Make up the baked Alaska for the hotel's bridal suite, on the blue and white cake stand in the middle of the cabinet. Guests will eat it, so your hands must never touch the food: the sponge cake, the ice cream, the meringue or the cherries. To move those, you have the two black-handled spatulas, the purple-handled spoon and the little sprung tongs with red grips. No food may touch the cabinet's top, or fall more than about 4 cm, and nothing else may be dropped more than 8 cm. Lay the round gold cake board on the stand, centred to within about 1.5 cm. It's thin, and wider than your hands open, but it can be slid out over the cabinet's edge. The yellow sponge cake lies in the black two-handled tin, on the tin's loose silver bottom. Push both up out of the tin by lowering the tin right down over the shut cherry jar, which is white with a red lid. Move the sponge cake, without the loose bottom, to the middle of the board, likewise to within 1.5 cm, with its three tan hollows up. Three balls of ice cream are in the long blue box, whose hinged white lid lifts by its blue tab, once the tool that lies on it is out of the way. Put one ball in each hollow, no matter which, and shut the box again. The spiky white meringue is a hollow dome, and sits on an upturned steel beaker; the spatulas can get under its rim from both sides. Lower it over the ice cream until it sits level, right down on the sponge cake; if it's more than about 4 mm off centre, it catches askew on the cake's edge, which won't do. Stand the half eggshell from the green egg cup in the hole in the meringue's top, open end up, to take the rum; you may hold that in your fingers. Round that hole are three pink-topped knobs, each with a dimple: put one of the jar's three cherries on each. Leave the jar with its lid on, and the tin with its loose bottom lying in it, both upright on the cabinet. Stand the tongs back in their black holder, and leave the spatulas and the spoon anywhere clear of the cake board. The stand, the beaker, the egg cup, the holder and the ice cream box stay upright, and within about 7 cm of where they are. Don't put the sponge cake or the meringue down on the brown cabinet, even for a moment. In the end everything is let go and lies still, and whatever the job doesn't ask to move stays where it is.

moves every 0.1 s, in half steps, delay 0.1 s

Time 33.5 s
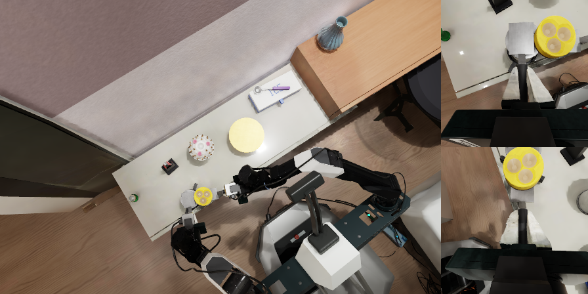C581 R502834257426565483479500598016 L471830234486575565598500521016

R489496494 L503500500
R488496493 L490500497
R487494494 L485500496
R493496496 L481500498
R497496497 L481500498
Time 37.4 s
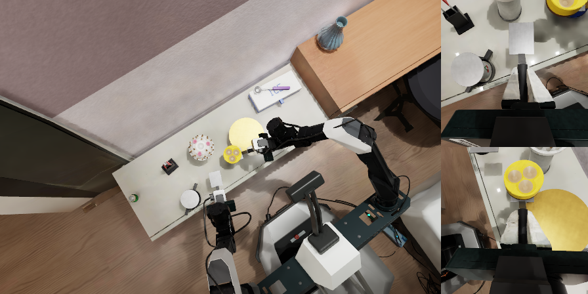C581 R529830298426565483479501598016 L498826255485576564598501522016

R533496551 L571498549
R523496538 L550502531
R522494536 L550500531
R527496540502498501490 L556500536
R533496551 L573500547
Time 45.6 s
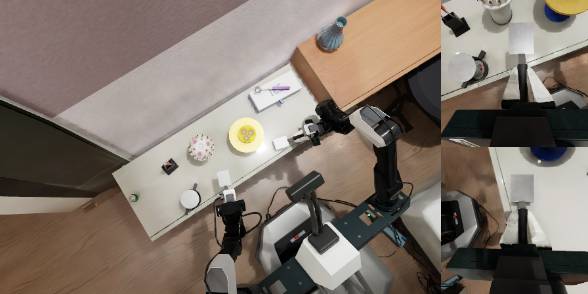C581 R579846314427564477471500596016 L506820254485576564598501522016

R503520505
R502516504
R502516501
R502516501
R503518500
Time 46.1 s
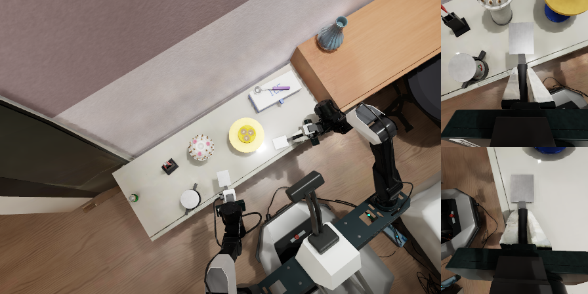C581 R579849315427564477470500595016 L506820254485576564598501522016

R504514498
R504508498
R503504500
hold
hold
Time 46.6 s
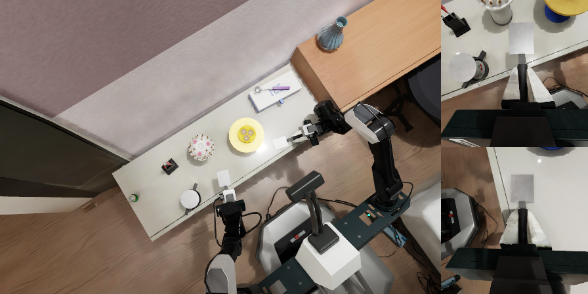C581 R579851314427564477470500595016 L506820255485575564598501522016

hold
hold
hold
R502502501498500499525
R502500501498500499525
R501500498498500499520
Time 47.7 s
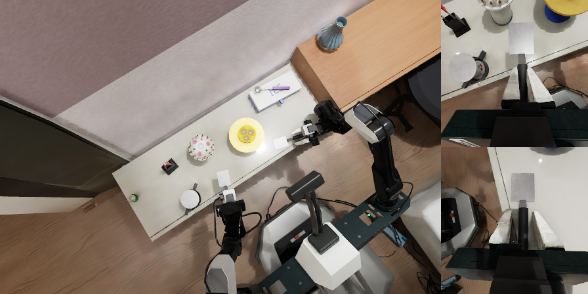C581 R580851314427564476470501595040 L506820255485575564598501522016

R497458503
R492438519504502501500
R490430531
R482428553503506500500
R479430573504510498500
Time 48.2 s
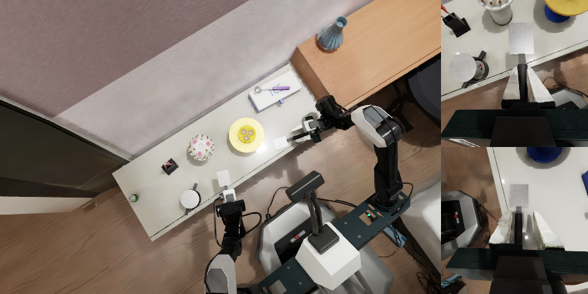C581 R578839319428565477471502596040 L506820255485575564598501522016

R474450582504512498500
R476470579503512497500
R482486566501510496500
R482498566501510496500
R480502572501510496500
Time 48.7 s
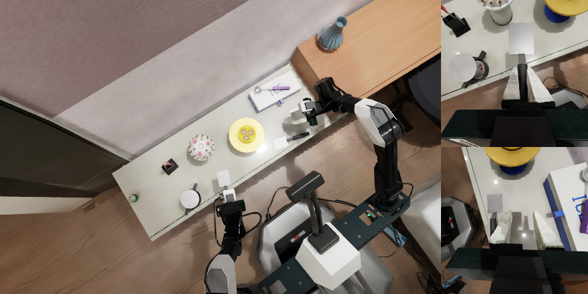C581 R573830336427567484479501598040 L506820255485575564598501522016

R481506567501510496500
R481506567500510497500
R480504572500510497500
R481504570501510496500
R483504561501508496500
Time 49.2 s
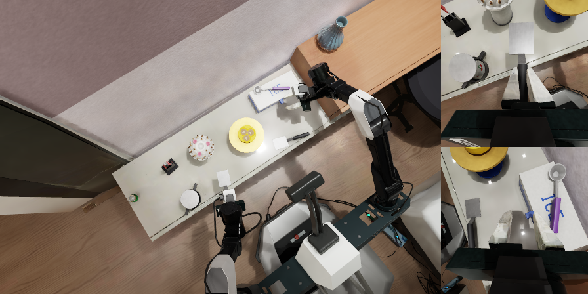C581 R568831353428569490487501599040 L506820255485575564598501522016

R485504553500506497500
R489506545500506497500
R491506536501506498500
R493504528
R498504519
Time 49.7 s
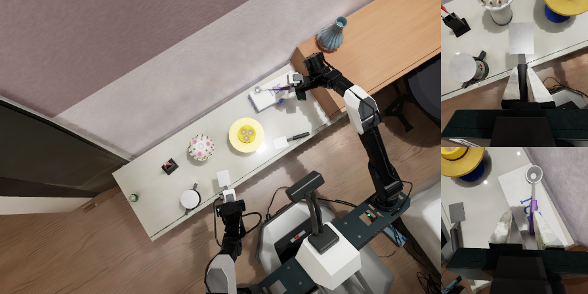C581 R564831362429570493491500600040 L506820255485575564598501522016

R497504516500504497500
R499504514
R497504516
R497504516498504499500
R496506517
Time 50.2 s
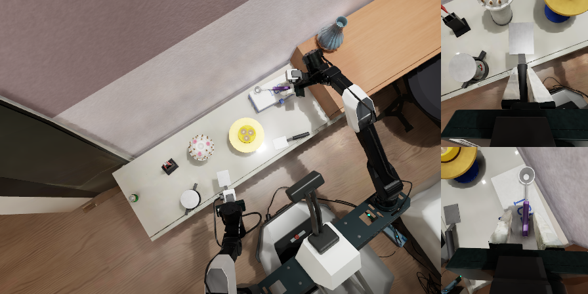C581 R563831365429570495493500600040 L506820254485575564598501522016

R497504513
R501506508
R502504504
R502504501
hold
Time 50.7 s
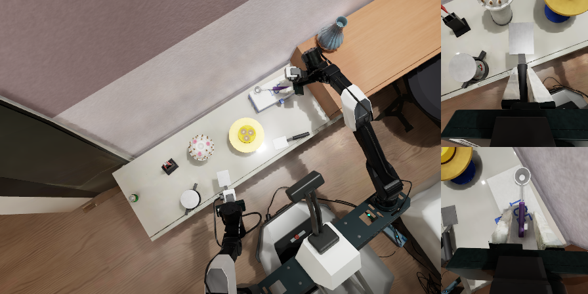C581 R563831367429570495494500600040 L506820254485575564598501522016

hold
hold
hold
R502512501
R500524500
R500532497500500500491
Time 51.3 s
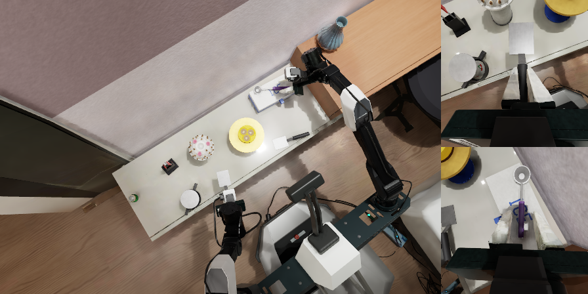C581 R563833367429571495494501600040 L506820254485575564598501522016

R500534497500500500491
R500530497500500500494
R498526496
R498516496499500502468
R500506497497500500469
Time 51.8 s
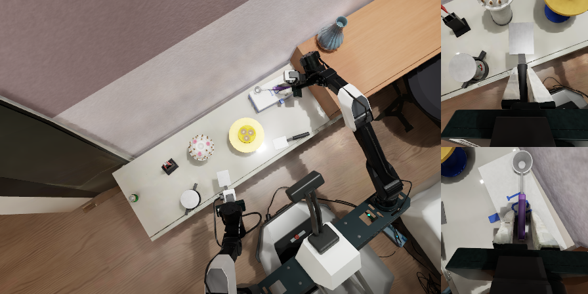C581 R564840368429571496495500600024 L506820254485575564598501522016

R498500499500498500483
R498500499500498500489
R498500499500500500489
R498500499500500500489
R498474499
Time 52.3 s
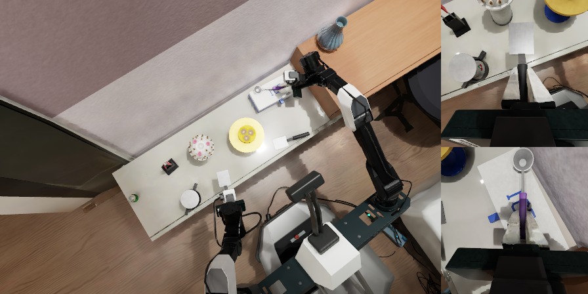C581 R564841368429571496495501600012 L506820254485575564598501522016

R498450499
R506444477
R515450453
R514470455
R515486450
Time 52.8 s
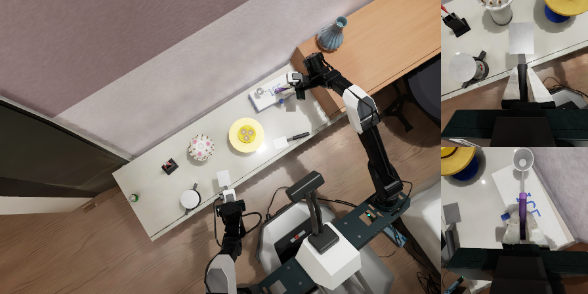C581 R566832361430571495494501600012 L506820254485575564598501522016

R520498441
R527498424
R515492453
R514508457
R517528452
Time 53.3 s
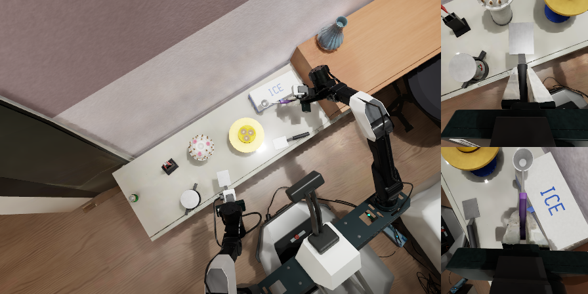C581 R570832350429570496494499600012 L506820254485575564598501522016

R520536441498502499490
R515546453
R511548468
R509548474
R507542479
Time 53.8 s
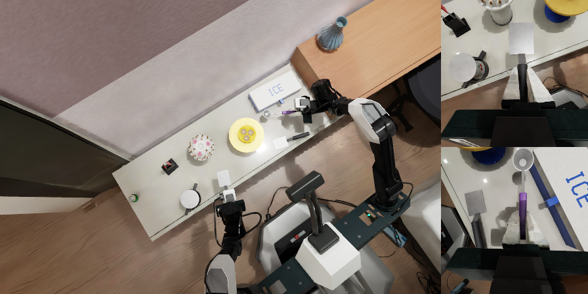C581 R573842340429571497495500600012 L506820254485575564598501522016

R504536485
R503530490
R502526491
R501520493
R500516497
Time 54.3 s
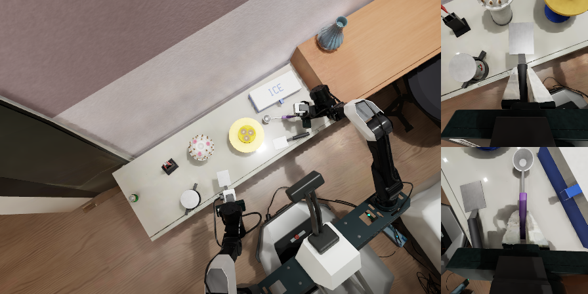C581 R574849337429571496495500600012 L506820254485575564598501522016

R500516497
R500516497
R500518497
R500512500
R500508500
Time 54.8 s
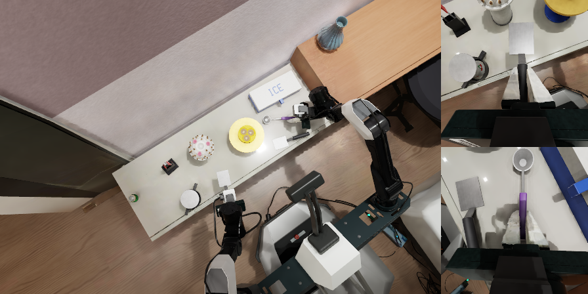C581 R574852337429571496495500600012 L506820254485575564598501522016

hold
hold
hold
hold
hold
hold
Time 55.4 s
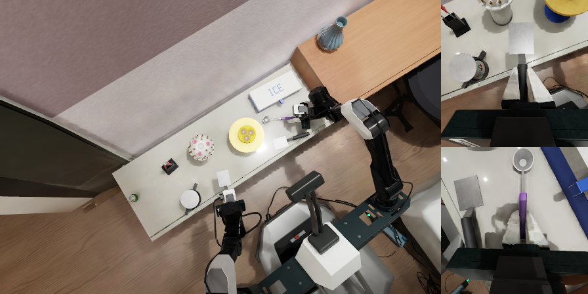C581 R574853337429571496495500600012 L506820254485575564598501522016

R500500500500500500525
R498500499500500500525
R501500498500500500519
hold
hold
hold
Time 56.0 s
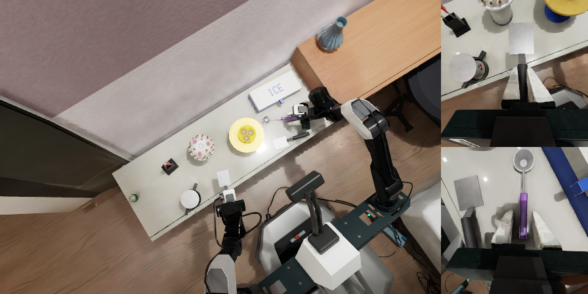C581 R574853337429571496495501600035 L506820254485575564598501522016

hold
R499474502
R497448503502502501500
R494442511503514505500
R490448515506526508500
R492474509506532508500
R492486506505534509500
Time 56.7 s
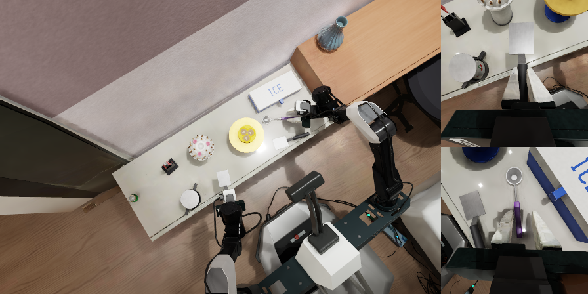C581 R574844339428569507509499600035 L506820254485575564598501522016

R492494506504536511500
R492496506505534509500
R492496506505534509500
R491496505505534509500
R491500505504534508500
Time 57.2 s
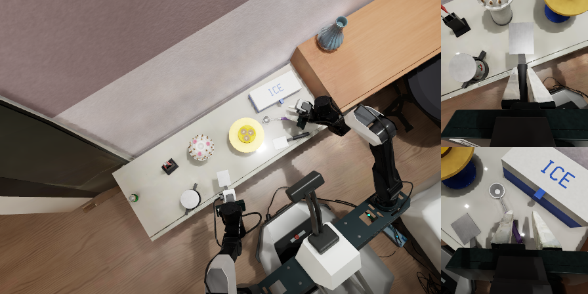C581 R572842344430561538545495589035 L506820254485575564598501522016

R491500505502534510500
R489498507504534511500
R491500505505534509500
R489500504504532508500
R488500505502530510500
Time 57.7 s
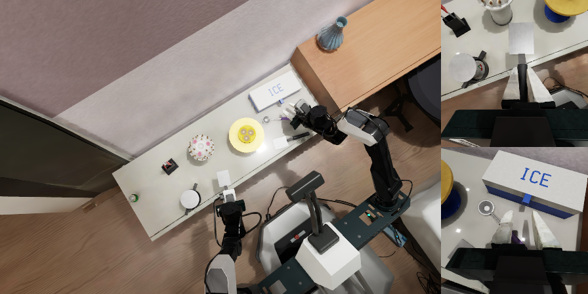C581 R571840347441554560569496572035 L506820254485575564598501522016

R489498504502520507500
R491498505502522507500
R491494511504530508500
R488496505504524508500
R487500503502518507500
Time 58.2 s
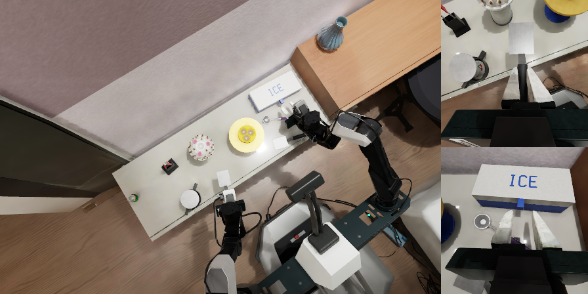C581 R570840349454549574585499553035 L506820254485575564598501522016

R493500502502510504500
R494500501
hold
hold
R495508509500500500492
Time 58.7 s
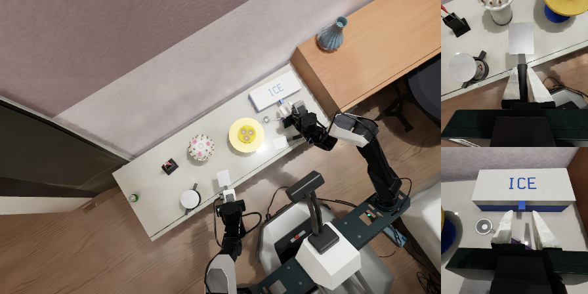C581 R569840349458547578588501547035 L506820254485575564598501522016

R490516518500500500492
R488522524
R490524525
R491522524
R492520522
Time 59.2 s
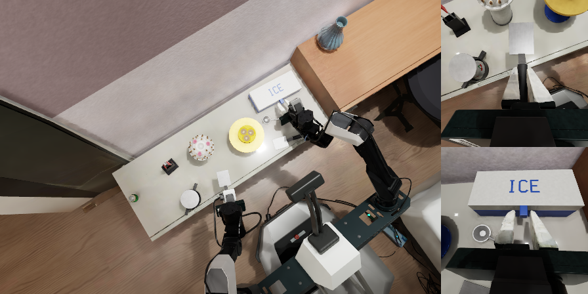C581 R566843354457546578588501548028 L506820254485575564598501522016

R497514513500500497483
R501506506500500497483
R500502503498500499491
hold
hold
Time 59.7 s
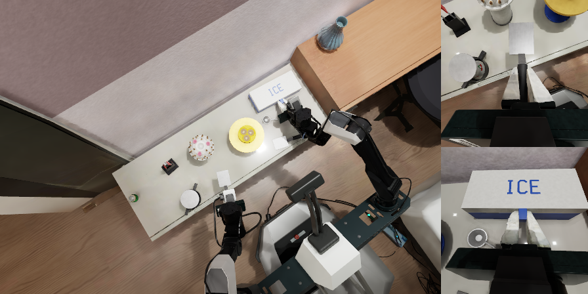C581 R565845355458547578588500547014 L506820254485575564598501522016

hold
R496480502
R493460505
R491442514
R488428521
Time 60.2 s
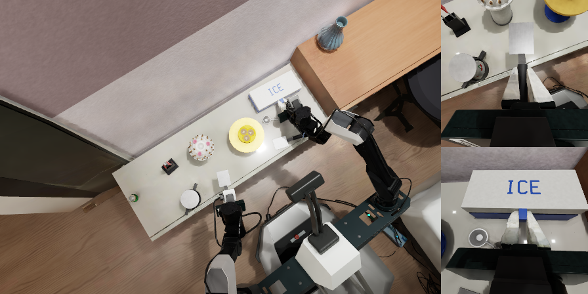C581 R565842356459550576588499548014 L506820254485575564598501522016

R484424531505500507500
R482424537506502508500
R480432543506502505500
R477438543505500504500
R475448546
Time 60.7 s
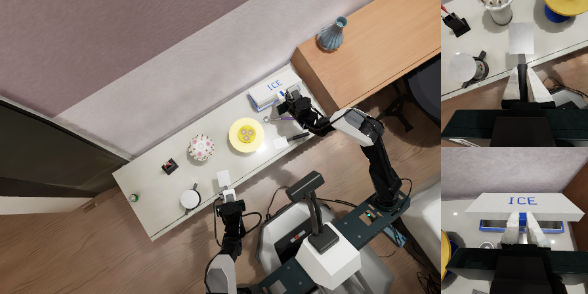C581 R561829363459549577588500547014 L506820254485575564598501522016

R473460548
R471466551
R472474552
R482486532
R484492528
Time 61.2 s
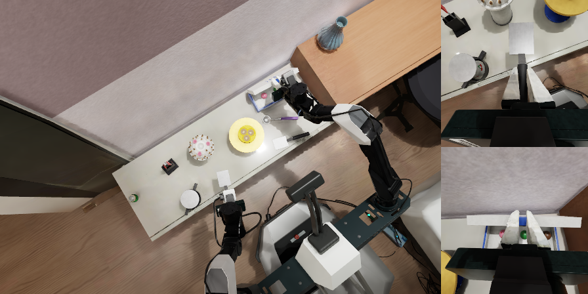C581 R555822374458547578588500548014 L506820254485575564598501522016

R483494530
R482496532
R489498520
R490500515
R490500515
